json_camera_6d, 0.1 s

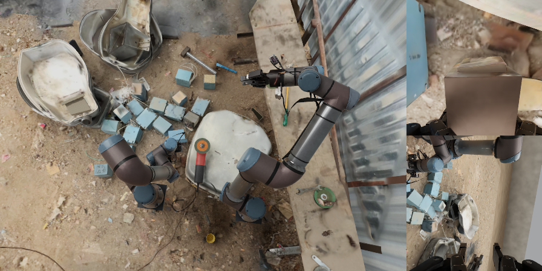R 183 -249 1108, -93 -2 38, -36 -22 -90, 38. L -253 138 1713, -22 29 93, 15 95 -26, 75. Camera 1615, 0 -30 -95
{"right": {"position": [0.183, -0.249, 1.108], "rotation": [-0.103, 0.974, -0.201, -0.362, -0.225, -0.905], "gripper": 0.038}, "left": {"position": [-0.253, 0.138, 1.713], "rotation": [0.965, -0.080, 0.250, 0.147, 0.954, -0.263], "gripper": 0.075}}

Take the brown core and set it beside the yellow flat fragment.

{"right": {"position": [0.183, -0.249, 1.108], "rotation": [-0.102, 0.974, -0.203, -0.361, -0.226, -0.905], "gripper": 0.038}, "left": {"position": [-0.252, 0.139, 1.714], "rotation": [0.965, -0.080, 0.249, 0.148, 0.953, -0.266], "gripper": 0.035}}
